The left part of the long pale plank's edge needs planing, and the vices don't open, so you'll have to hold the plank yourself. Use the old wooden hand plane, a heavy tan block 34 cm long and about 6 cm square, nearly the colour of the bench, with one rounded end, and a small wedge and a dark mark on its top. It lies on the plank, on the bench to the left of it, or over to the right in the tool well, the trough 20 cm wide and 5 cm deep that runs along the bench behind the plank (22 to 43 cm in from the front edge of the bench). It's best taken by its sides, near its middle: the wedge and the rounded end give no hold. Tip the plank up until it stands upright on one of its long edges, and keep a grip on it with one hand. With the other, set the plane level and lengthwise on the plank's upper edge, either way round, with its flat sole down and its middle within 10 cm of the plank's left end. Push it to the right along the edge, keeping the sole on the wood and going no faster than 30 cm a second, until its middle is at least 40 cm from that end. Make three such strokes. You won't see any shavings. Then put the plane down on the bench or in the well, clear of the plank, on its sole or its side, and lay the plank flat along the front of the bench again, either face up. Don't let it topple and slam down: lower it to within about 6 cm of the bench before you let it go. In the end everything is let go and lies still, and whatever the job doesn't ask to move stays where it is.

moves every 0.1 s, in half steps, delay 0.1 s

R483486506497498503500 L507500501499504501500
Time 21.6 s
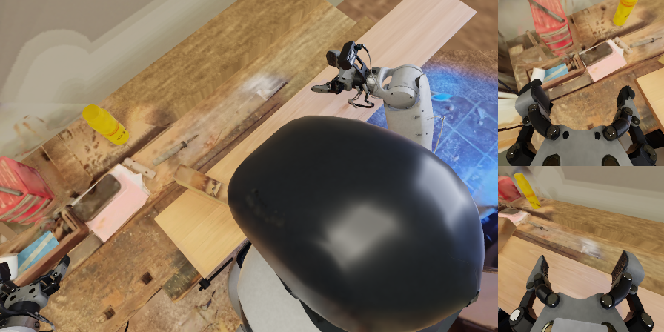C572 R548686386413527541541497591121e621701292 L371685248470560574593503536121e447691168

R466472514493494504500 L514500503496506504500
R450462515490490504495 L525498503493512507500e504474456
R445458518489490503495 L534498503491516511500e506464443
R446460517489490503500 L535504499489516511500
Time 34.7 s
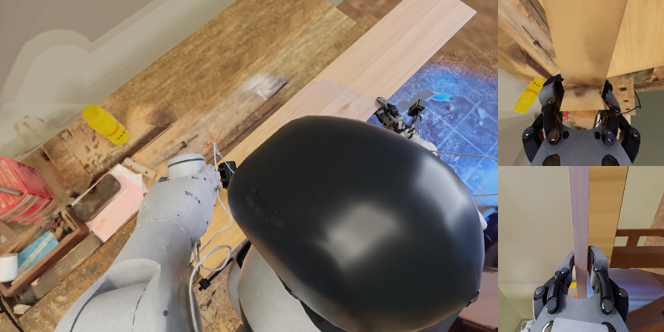C572 R618736392456501590501600499021e632689273 L458697293484598512528517406061e471578230

R499490501 L449442486503468497490
R499488501499500499490 L459454496504476499490
R499480501497500494490 L459454498504480499490e483494469
R497470503496500493490 L456450493501480493490e476496467
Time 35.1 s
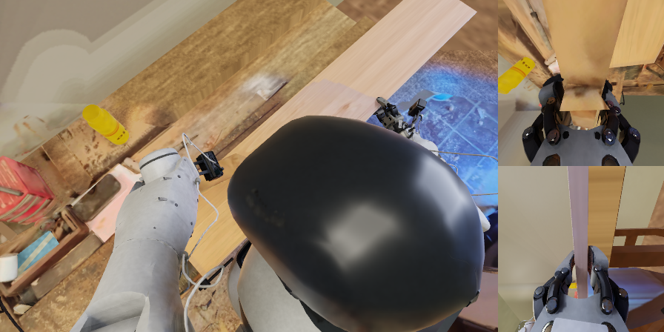C572 R618736392457505590502600496021e633687272 L450688290483598511547517413061e471575223

R497462503497498492490 L448440496503478492490
R496454507497498492490 L446440500501480493490
R493448510496498490490 L446440500499482493490
R491444511494498489490 L445440501497484492490e470506484
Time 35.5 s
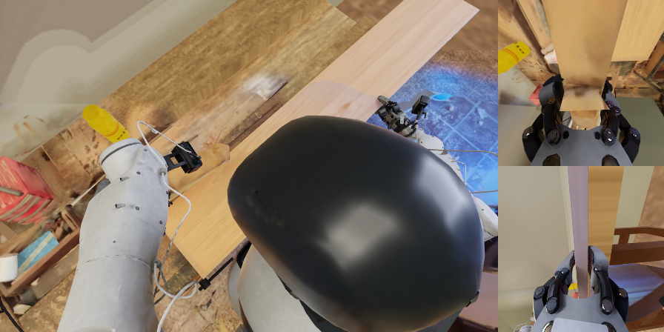C572 R618733392458514589508599488021e636681270 L441677289488599508559513420061e468574218

R493452510499498493490 L460458503500488494490e466508486
R489444514494498489490 L459456504500490492490
R487430518489498483490 L455446500494490486490
R480416523489496480490 L448448504497488492490
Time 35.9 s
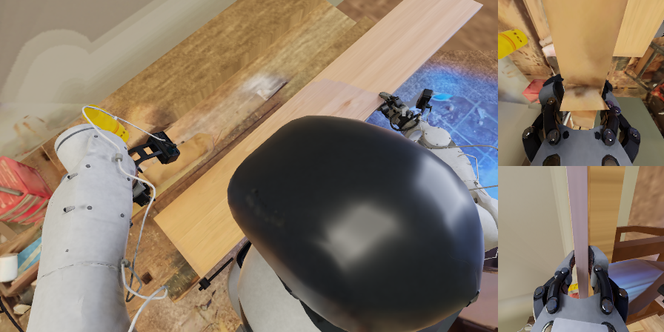C572 R617727392459527587516596478021e640673268 L433667288494600504566507425061e462576216

R477416525490496482490e521444507 L467468507500494492490
R474418528490496482490 L499490507500500494490e448530487
R473420530489496480490 L501498507
R470422532489496480490 L507502504
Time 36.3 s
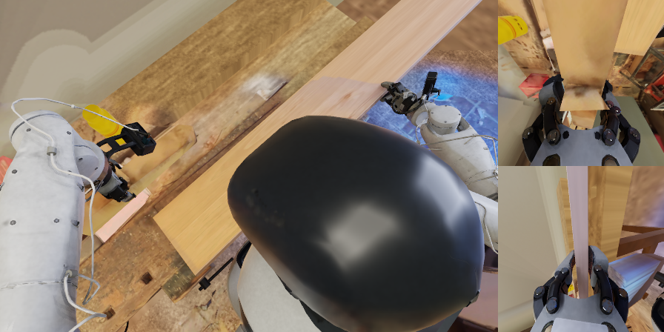C572 R614717395464544582530589465021e644661270 L426661288496600503570505428061e449582212

R469424534487496482490 L504502501
R467428535487496482490 Le472520491
R466430537489496480490 Le468522490
R464434538489498480490 L506500503
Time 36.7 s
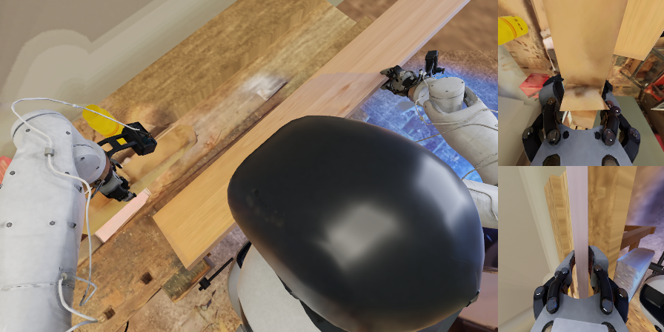C572 R610707400471561574542578453021e646653278 L426661288496600503569505428061e446584211

R462436541487498482490
R460440542487496482490 L497498497
R459444544487496482490e494452585 L497498497e480514491
R459448544487496482490e487446589 Le479516493
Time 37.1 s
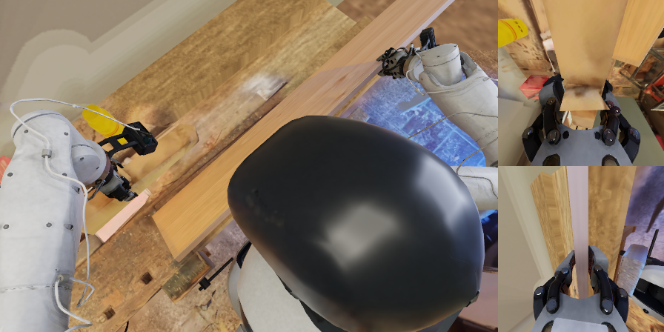C572 R605698405480574564552564443021e647647291 L427661288497600503569504428061e445585211

R459450544487496482490
R457454545486496483490
R455458548485496482490e453398592
R455464548486498480490e433370589
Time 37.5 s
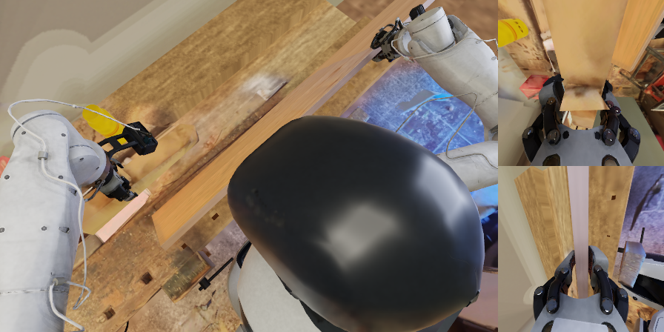C572 R598691412490584554560548436021e642637308 L427661289497600503569504428061e443586210

R456468546483498477490e412366587
R452470551479498476490e386372593
R449472556477498474490e361380596
R445474561476498473490e338394598
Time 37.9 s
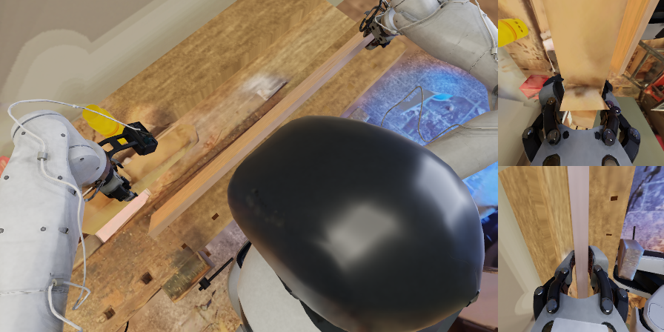C572 R592687418499590543564534431021e629617322 L427661288497600503569504428061e442586210

R442478563478498472490e324416593
R453484552486498477490e358444567
R460490545490498482490e378472553
R472496534490498484490 Le492508500
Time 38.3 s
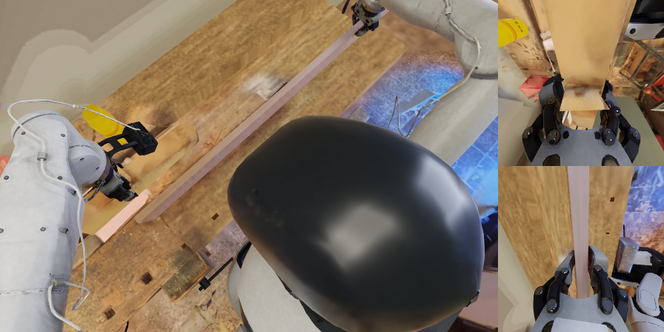C572 R584684426511594531568516428021e605604334 L427661288497600503569504428061e442587210

R480498525490498487490 Le492508500
R487500518494498491490
R490500516496500493490e433496515
R490500513496500493490e426496514
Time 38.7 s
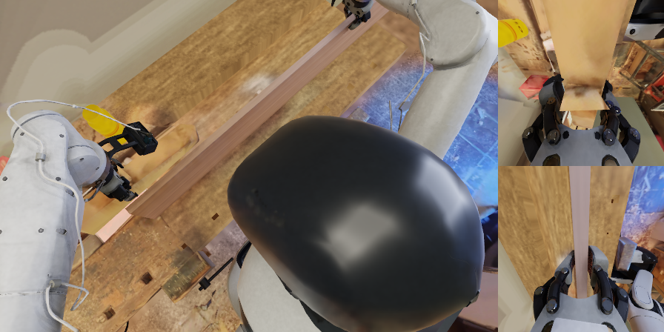C572 R580683430517595526569508428021e591603340 L427661289497600503569504428061e441587210

R494500511494500491490
R494502508494500494490
R494502508496500493490
R496502507496500493490e448510510
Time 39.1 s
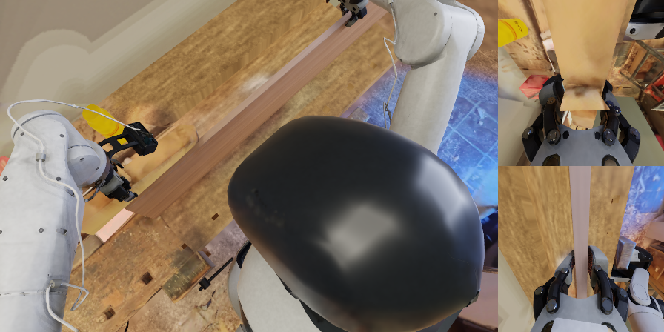C572 R578683432520595523570503428021e580604343 L427661288497600503569504428061e441587210

R496502507496500496490e443512508
R500502506
hold
hold
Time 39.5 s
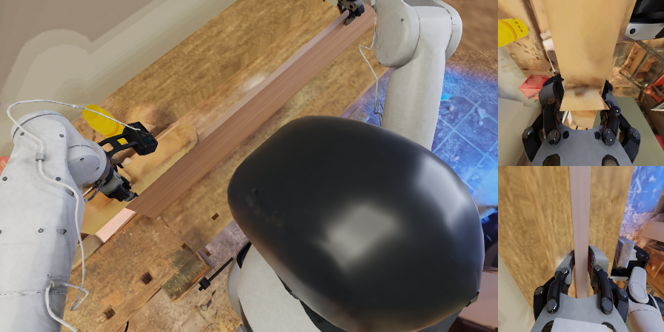C572 R577683434522595521570500428021e573606344 L427661288497600503569504428061e441587210

R504502499
R504502499
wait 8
L499508501
L497516500
L499528499
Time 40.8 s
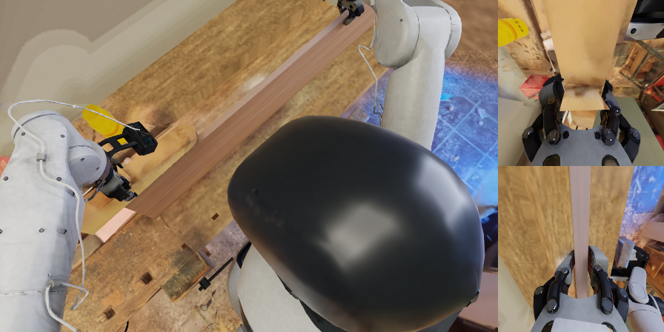C572 R577683434522595521570500428021e573606344 L426662289497600503569505428061e441588210

L500534497
L501532499
L503526500
L503516500
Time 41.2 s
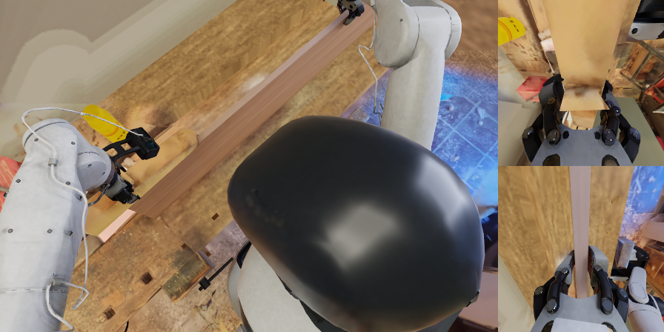C572 R577683434522595521570500428021e573606344 L426668288497600503569505428061e439590210

L503510500
L501506499499500499524
L501506499500500497524
L496506493507500493521e475520474
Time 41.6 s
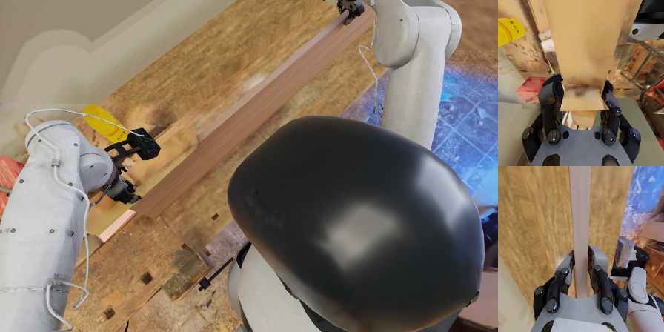C572 R577683434522595521570500428021e573606344 L426668289497600504569505428071e438591209

L490508484513500487505e462534453
L487508479517500480500
L490508479517502480500
L489508480514502483500
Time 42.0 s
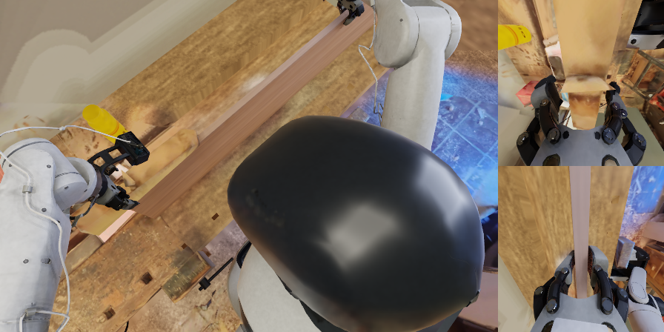C572 R577683434522595521570500428021e573606344 L423668287505599515570507429084e432596201

L497510486509502489500
L497508489506500492500e480532474
L499508490507502490500e480536474
L497508489509502489500
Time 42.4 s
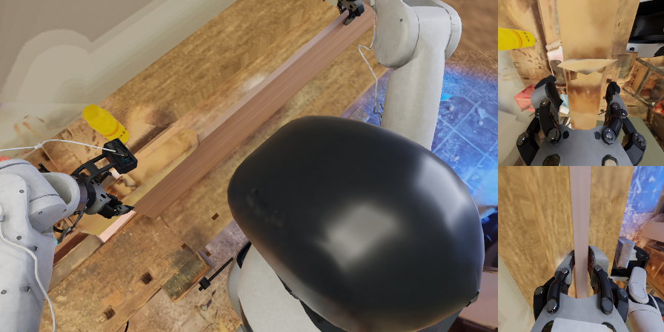C572 R577683434522595521570500428021e573606344 L421667285512597523570508429084e428602193

L496508487509502489500
L499508490506500492500
L500510492503500494500
L503508494
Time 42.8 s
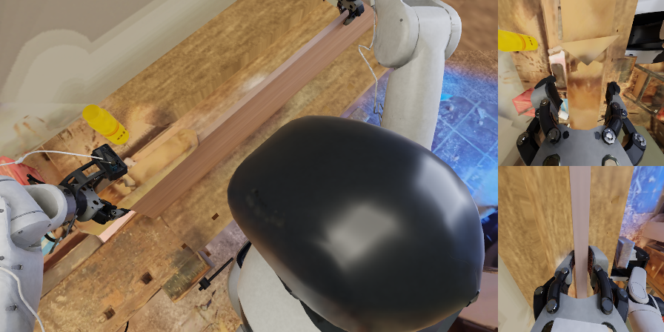C572 R577683434522595521570500428021e573606344 L420667284518594529570509429084e426606188

L504508496
L504508496e493514499
L504508496e493514499
L506510497
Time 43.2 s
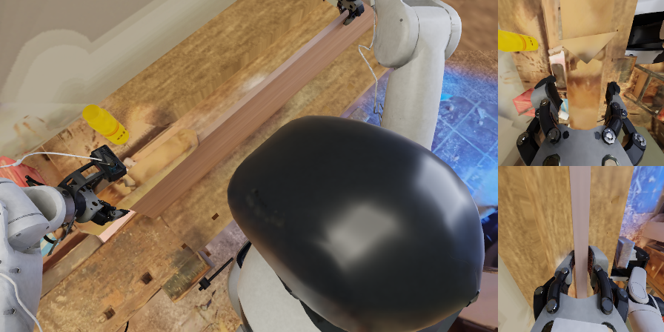C572 R577683434522595521570500428021e573606344 L420667283518594530570509429084e426607188

L504506499
L501504499
hold
hold
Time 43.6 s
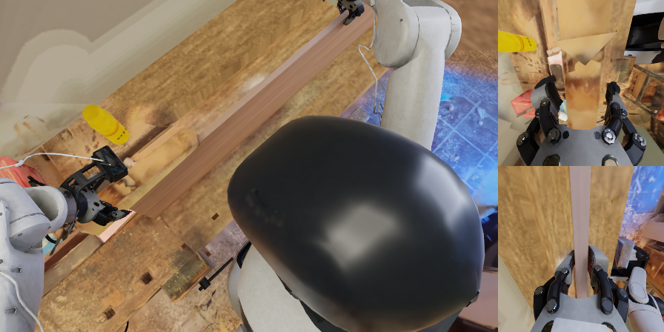C572 R577683434522595521570500428021e573606344 L420668283519594529570508429084e426608188

hold
hold
hold
L500500500501500499460
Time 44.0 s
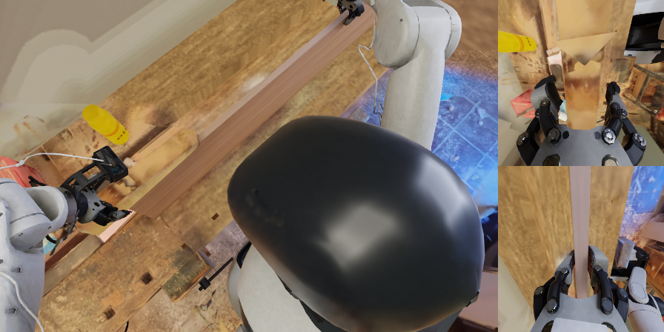C572 R577683434522595521570500428021e573606344 L420668283519594529570508429084e425608188

L500500500501500499460
L500500500500500500460
L500500500500500500460
L500500500500500500460
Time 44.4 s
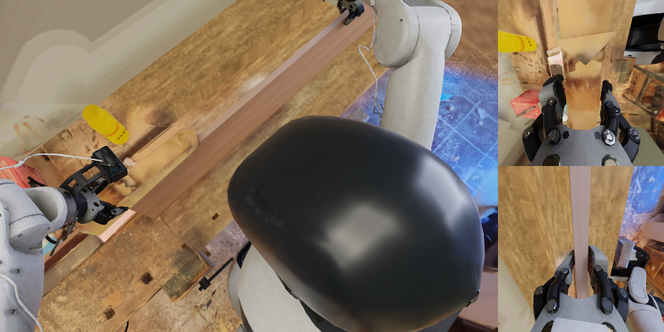C572 R577683434522595521570500428021e573606344 L420668283519594530570508429061e425608187

L500500500500500500460
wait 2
L500496500
L500492500
L500488500
L499484501
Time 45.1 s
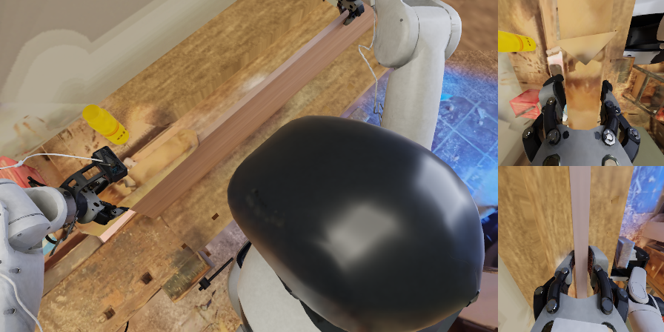C572 R577683434522595521570500428021e573606344 L420668283519594529570507429061e425608188

L499484504
L499486504
L499488504
L499488504
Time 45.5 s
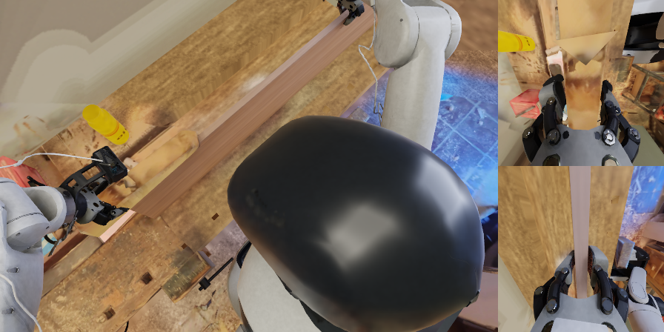C572 R577683434522595521570500428021e573606344 L421667282519594528570507429061e426608188

L499488504
L499488504
L499490504
L497492503
L499496501e496508501
